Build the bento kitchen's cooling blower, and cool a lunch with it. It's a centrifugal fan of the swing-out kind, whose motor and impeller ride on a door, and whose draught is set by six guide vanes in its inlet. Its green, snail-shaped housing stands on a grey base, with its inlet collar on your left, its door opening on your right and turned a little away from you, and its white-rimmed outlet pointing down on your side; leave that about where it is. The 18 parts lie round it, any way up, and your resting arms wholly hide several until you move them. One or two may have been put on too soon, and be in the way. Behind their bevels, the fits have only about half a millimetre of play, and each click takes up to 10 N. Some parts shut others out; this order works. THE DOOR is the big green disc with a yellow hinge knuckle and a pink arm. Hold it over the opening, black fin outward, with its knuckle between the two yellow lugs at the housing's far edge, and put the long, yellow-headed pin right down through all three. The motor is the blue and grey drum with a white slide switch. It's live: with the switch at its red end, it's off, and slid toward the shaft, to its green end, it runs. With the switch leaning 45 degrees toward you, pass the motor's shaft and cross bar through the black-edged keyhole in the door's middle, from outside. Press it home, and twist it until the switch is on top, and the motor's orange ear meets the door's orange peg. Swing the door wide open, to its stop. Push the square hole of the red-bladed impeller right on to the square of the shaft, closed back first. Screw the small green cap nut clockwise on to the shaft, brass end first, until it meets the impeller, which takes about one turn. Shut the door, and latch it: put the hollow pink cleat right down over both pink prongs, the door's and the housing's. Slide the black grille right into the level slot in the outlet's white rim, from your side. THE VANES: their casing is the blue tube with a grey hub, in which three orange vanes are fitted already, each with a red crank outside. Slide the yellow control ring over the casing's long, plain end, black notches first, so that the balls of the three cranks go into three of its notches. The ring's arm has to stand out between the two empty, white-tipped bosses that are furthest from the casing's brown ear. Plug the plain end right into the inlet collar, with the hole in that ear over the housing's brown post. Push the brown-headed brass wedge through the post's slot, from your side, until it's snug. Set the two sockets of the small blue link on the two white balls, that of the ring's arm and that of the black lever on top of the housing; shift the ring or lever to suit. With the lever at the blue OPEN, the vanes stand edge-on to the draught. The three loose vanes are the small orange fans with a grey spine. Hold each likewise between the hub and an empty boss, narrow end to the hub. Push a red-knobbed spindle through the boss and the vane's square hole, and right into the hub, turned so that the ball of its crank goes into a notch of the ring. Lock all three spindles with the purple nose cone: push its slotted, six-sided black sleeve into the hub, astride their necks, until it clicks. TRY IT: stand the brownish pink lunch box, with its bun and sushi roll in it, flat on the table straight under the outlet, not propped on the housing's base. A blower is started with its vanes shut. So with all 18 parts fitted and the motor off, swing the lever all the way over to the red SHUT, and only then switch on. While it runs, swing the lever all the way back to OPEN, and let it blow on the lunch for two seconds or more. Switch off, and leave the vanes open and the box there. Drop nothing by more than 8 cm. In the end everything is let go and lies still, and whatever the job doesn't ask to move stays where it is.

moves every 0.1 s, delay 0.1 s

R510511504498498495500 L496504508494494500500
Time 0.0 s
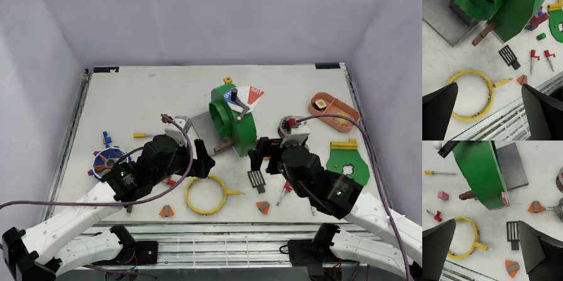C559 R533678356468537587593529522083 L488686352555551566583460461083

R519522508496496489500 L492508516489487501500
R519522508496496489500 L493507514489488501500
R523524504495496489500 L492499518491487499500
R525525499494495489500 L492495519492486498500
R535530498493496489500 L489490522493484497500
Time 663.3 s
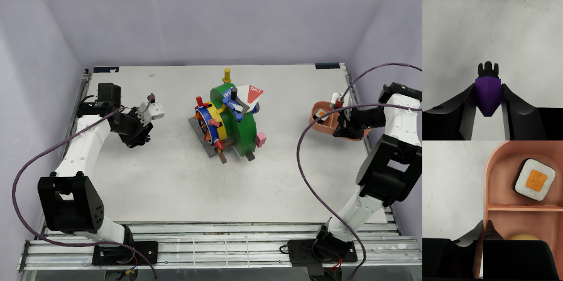C559 R595706382437573526535497594003 L441705381542584533552507415030

R479502456487493508498 L554509520509501472490
R476506455488491506498 L554504517511501470490
R470512449490489505498 L553497514512502470490
R472511452491490503498 L544491512512502475490
R471504454495490501498 L539481509513504477490
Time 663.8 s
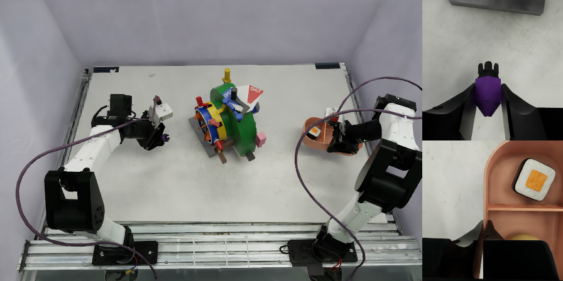C559 R588711370431571515526506596003 L455713385561569538555498416030

R472501456497489499498 L537474506514504478490
R468506450495488500498 L537472501515505478490
R477505461495491499498 L530477499512505482490
R479506463495491499498 L529474496512506483490
R478506462495490499498 L528471495512506483490
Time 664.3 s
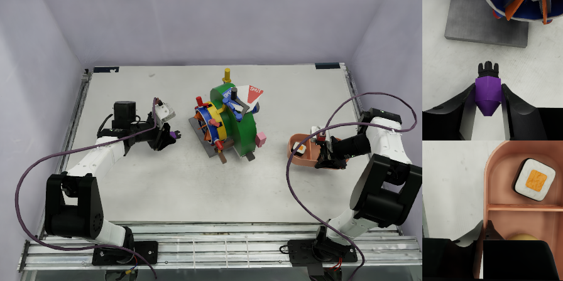C559 R577712358429570505513506599003 L464709386573552544553495416030

R472509454495488499498 L530470490513507481490
R467508452495485498498 L533467489514507482490
R466508454496484498498 L534465490514507483490
R469508459496485498498 L533465492513507485490
R468512466495484498498 L531473496510506489490
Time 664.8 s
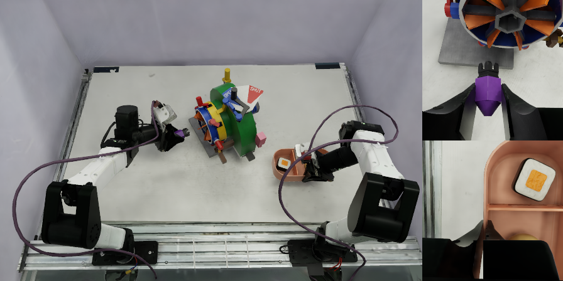C559 R565715346429571494496505600003 L472703384582536545550496413030

R465514473495483498498 L529483498507505493490
R471513479495487498498 L524491499504504496490
R471515489495489498498 L516495500503503497490
R470516498494491498498 L508496503503501498490
R466518504494490498498 L504493504504500498490
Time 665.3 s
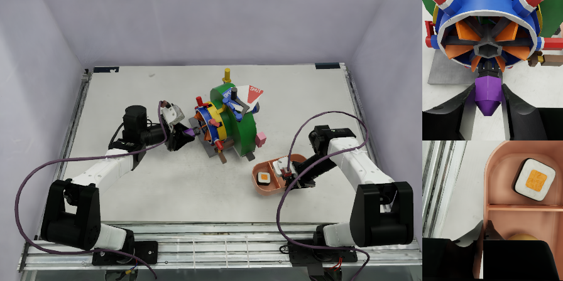C559 R551719340434572478471503596003 L480700382586530541544496411030

R466516508494492498498 L504491504505500498490
R472510515496495499498 L504491503505500497490
R478504517498498500498 L504491503505500497490
R482503513497499500498 L504492503504500498490
R486502507496500499498 L503496501
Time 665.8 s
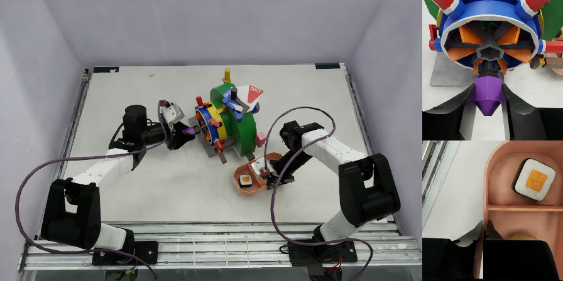C559 R539726344439572467458505590003 L481699383586528542545497411030

R489500503496500499498 L502499499
R493501500495501499498
R496503498495501499498 L500501499
R498505496494502499498 L500502498
R498506495494501499498 L500502498
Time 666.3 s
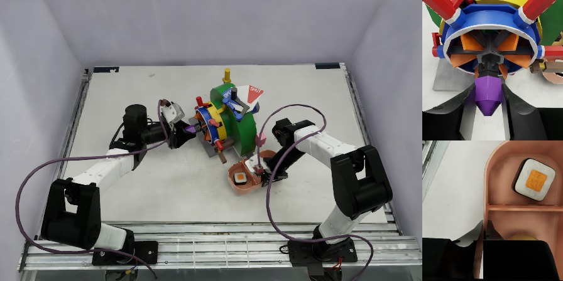C559 R536728347440572466455505589003 L482698384587526543545499411030

R498506495495501499498 L500503498
R498505494495501499498 L499502498
R499502493495501499498 L499502498
R501500492495502499498 L499502498
R502499491494502498498 L499501499
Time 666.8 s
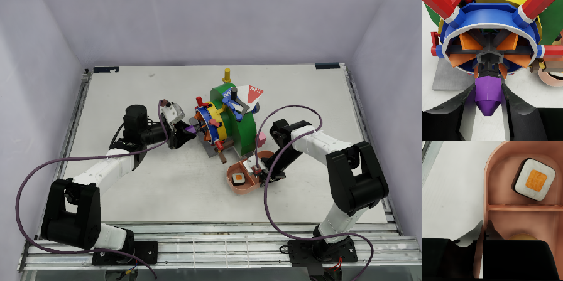C559 R535731348440572465454505589003 L482698384586526543545499411030

R502499491494502498498
R502499491494502498498
R502499491494502498498
R502499491494501499498
R502499492495501499498
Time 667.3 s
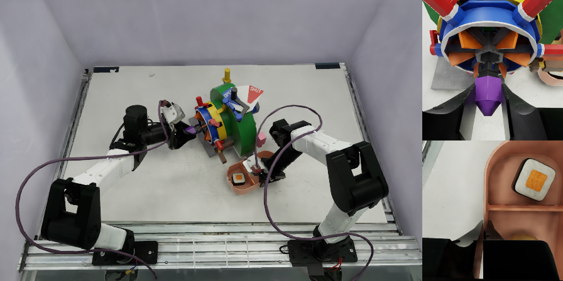C559 R535731348440572465456507589003 L482698383586527543545498411030

R501499494497500499498
R501499497
hold
hold
hold
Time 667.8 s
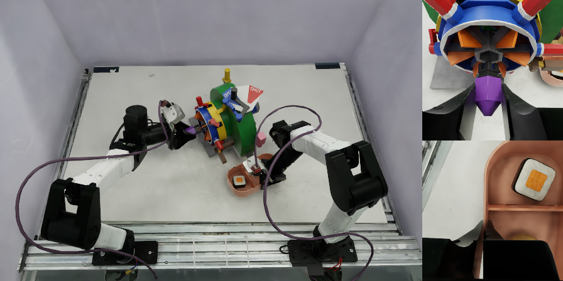C559 R535731346441571462456511589003 L481699383586527542545498411030

hold
R499503503503500501498 L502499501
R499505505506500502498 L504499502
R499507505508500503498 L506498503
R499508505509500503498 L507498503
R498507506510499503498 L507498504
R498505508511499504498 L507498505
